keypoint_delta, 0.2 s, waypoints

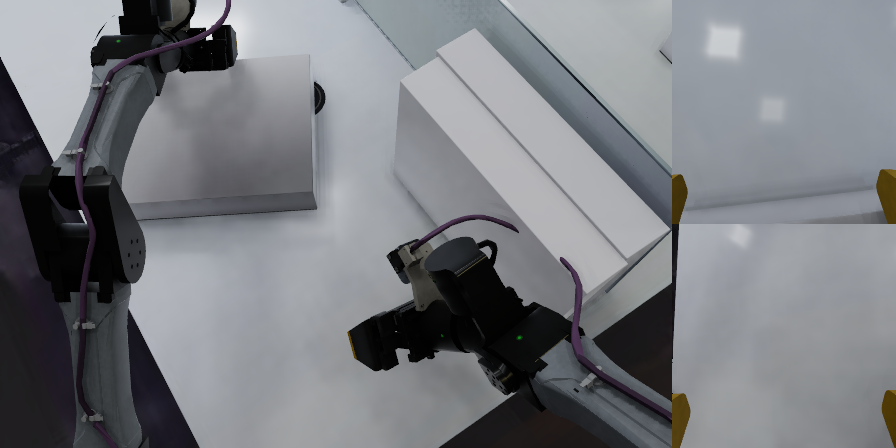R 5 802 188, -66 72 22, 72 52 46, 93. L -286 814 638, 5 74 67, 100 -2 -4, 93. Camera 901, -7 93 37, 100 8 0

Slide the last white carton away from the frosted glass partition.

R495491507494487492482492503 L492504507488497510488494497
